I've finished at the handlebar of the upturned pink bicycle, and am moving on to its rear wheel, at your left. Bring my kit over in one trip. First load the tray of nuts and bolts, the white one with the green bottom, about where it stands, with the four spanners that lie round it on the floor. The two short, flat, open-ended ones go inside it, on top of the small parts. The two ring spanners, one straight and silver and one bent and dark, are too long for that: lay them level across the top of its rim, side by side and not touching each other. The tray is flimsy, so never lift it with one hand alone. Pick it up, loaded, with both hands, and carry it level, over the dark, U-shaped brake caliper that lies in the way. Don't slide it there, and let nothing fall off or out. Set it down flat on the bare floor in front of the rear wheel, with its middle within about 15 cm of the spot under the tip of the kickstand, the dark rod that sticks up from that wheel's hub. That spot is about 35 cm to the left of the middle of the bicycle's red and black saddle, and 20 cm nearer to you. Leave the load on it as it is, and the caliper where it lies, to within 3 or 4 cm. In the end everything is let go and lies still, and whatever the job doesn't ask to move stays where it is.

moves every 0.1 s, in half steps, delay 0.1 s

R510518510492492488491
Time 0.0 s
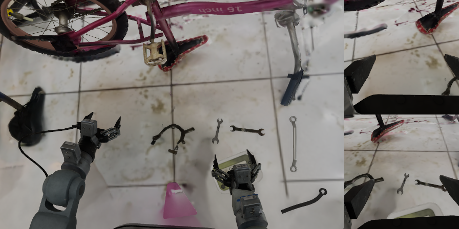C575 R525709270489556582599499514102e550636127 L421710305513556582598502483101e396659155

R519538518482484476491
R523542527481480472484
R521542528481478474489
R523544527481476474484
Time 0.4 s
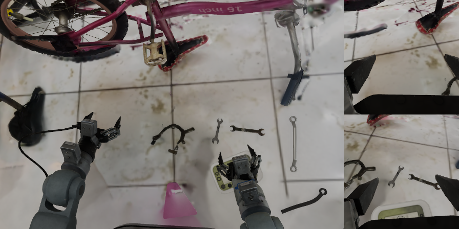C575 R529718274491568572595484527086e559641137 L421710305513556582598502483101e396659155

R523544527480476476489
R524546525480476476485
R523544527480474476489
R523546527478474477484e673434680
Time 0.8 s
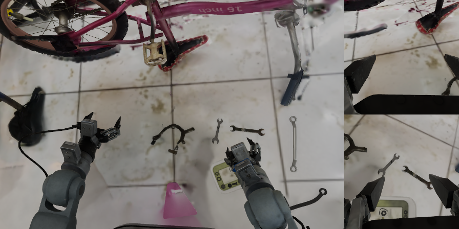C575 R533726279491579560584474547069e575642157 L421710305513556582598502483101e396659155

R528546526477474479489e692392728
R547554519475468471485e649384730
R557558519475466471489e580404697
R542550524476468477484
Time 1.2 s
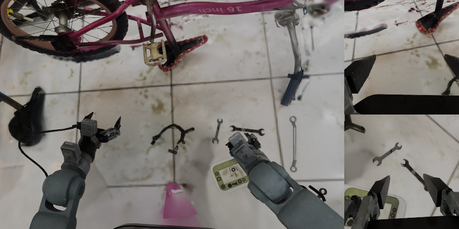C575 R537736283492589545570473566051e598629191 L421710305513556582598502483101e396659155

R539546530477470479489
R537546530479470482487
R537546530479470484492
R536546527478470486495
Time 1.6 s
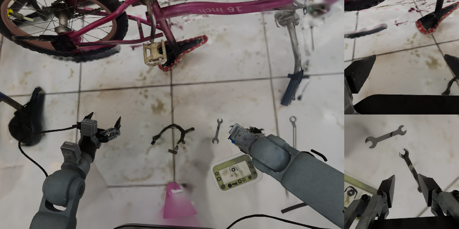C575 R542745288494596528550478584036e599621216 L421710305513556582598502483101e396659155

R535546529478470486500
R527528519487484491500
R523524517489486494500
R520530510485480495500e477490555
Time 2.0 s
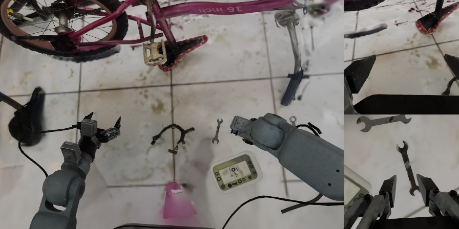C575 R546752291496599516534486593035e594621228 L421710305513556582598502483101e396659155

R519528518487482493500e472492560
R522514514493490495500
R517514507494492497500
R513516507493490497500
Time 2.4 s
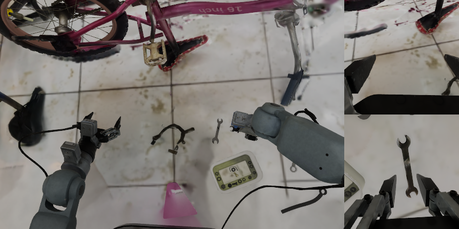C575 R548756294497600509525492597035e590620236 L421710305513556582598502483101e396659155

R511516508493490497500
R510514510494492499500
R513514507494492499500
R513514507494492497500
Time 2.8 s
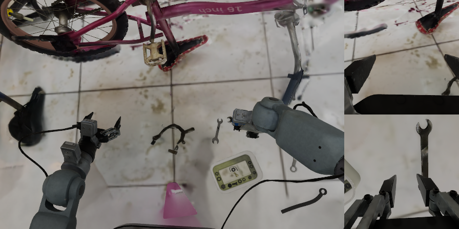C575 R549758295497600504518497598035e587621240 L421710305513556582598502483101e396659155

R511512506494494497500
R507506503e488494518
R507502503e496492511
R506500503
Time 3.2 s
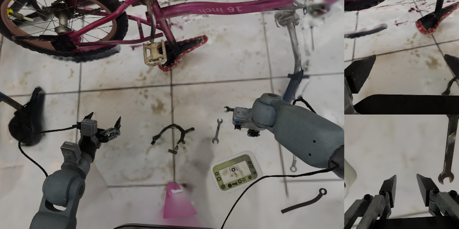C575 R550760296498600501515499599035e585621243 L421710305513556582598502483101e396659155

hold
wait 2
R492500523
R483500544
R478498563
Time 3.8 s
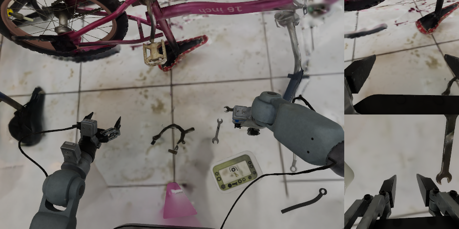C575 R548760299498600501514499599035e582621246 L421710305513556582598502483101e396659155

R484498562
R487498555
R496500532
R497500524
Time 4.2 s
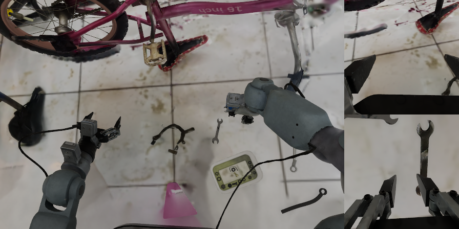C575 R545760309499600501514499599035e576623251 L421710305513556582598502483101e396659155

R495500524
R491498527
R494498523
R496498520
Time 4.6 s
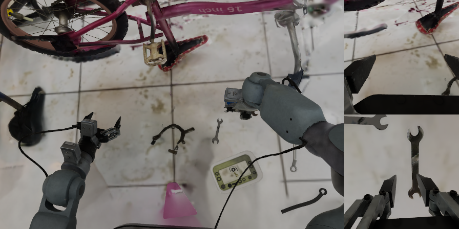C575 R544760313499600501515499599035e572624254 L421710305513556582598502483101e396659155

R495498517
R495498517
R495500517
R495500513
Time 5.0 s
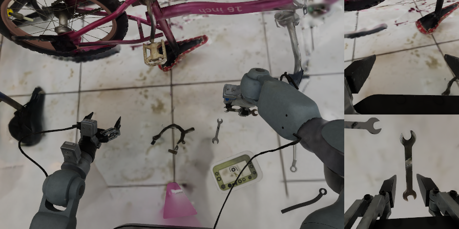C575 R543760316499600501515499599035e570625255 L421710305513556582598502483101e396659155

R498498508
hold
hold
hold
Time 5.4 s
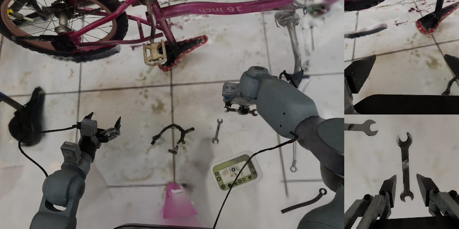C575 R543760317499600501515499599035e569625256 L421710305513556582598502483101e396659155

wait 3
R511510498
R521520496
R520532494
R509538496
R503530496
